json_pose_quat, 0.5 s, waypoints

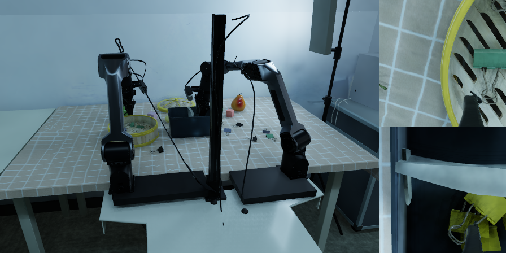R 391 -32 87, 12 16 -98, 99 5 13, 43. L 429 288 112, 16 -2 -99, -96 -23 -15, 48. Camera -801 186 565, 90 -13 -41, -14 -99 0
{"right": {"position": [0.391, -0.032, 0.087], "rotation": [0.013, -0.684, -0.723, -0.100], "gripper": 0.043}, "left": {"position": [0.429, 0.288, 0.112], "rotation": [0.042, -0.780, 0.621, -0.068], "gripper": 0.048}}

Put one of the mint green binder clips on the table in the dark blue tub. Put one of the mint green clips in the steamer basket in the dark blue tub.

{"right": {"position": [0.404, -0.091, 0.132], "rotation": [0.030, -0.619, -0.776, -0.119], "gripper": 0.044}, "left": {"position": [0.429, 0.287, 0.098], "rotation": [0.025, -0.780, 0.622, -0.055]}}
